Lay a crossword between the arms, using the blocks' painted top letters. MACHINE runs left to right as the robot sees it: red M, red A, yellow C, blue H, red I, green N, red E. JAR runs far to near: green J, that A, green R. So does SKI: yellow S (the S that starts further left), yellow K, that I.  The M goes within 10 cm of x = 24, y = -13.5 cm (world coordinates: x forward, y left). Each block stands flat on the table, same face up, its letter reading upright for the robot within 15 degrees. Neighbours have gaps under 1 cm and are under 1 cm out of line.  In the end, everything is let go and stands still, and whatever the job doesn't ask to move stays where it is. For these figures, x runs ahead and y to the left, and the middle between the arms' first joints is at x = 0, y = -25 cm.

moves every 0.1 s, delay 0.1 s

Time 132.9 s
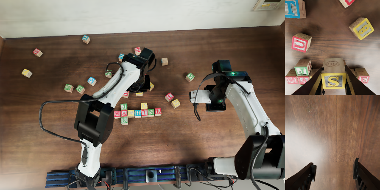C569 R570697316501600501499499600058 L494705334502600502599498510030

R502504498 L510508493
R501503498500500502500 L510507493499501501490
R502503498 L510506494
R501503499499500502500 L510506494499501500490
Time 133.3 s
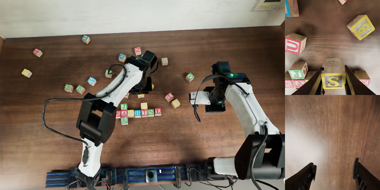C569 R570699316501600501498499600058 L496709333502600500600498509030

R501505498 L509506495
R501505498 L509506494499501500490
R501503498 L509504495
L508501496
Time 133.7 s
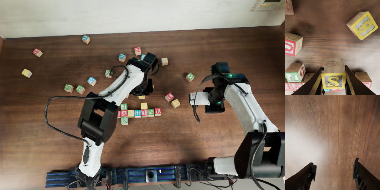C569 R570701315501600500498500600058 L497712332501600499600499508030

L507499497
L507498497
L507498497
L507498497
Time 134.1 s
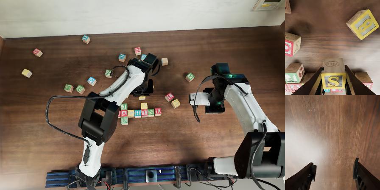C569 R570702315501600500498500600058 L497712332501600499600499508030

L505498498
L503498499
L501498500
L501498501
